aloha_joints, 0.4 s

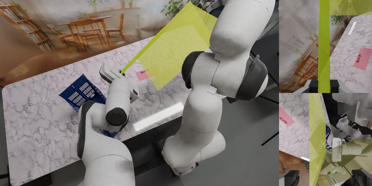R joints -6 28 -57 -66 64 35 135, 461 -445 574, -11 83 -55, -81 25 54, 70. L joints 17 -26 -54 -160 -4 199 72, 421 -61 372, 81 -28 -52, -59 -51 -63, 14. Camera 81 -16 986, 33 -14 -93, -38 -92 0
[0.292, -0.450, -0.943, -2.790, -0.075, 3.479, 1.248, 0.18, -0.096, 0.482, -0.994, -1.149, 1.109, 0.616, 2.351, 0.90]

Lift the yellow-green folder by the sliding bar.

[0.285, -0.454, -0.943, -2.791, -0.076, 3.475, 1.246, 0.00, -0.210, 0.580, -0.941, -1.006, 1.195, 0.536, 2.405, 0.90]
